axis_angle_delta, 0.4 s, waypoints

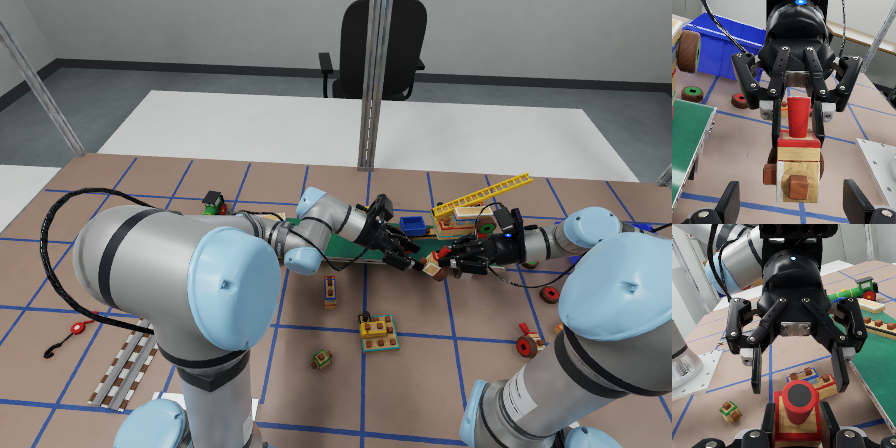R 408 -176 226, -3 95 -31, 96 -6 -29, 31. L 412 -122 213, -16 -89 -42, -95 3 30, 72. Camera -110 57 897, 67 3 -74, 6 -100 1

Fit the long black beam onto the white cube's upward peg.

right rotation: -0.12 0.72 0.69 0.1; gripper: 0.0
left position: 0.2 1.0 0.5; rotation: -0.92 -0.03 0.39 0.1
